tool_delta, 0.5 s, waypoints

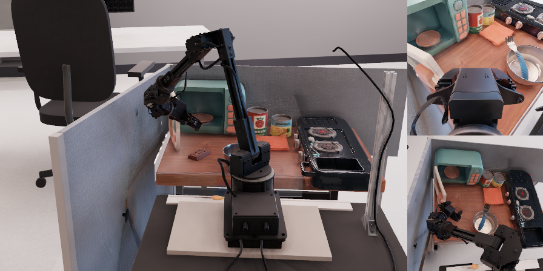R -37 456 1301, 59 56 57, 68 4 -74, 51. Camera 566, 0 36 93, 100 0 0

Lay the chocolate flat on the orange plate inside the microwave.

R466507534518501484501
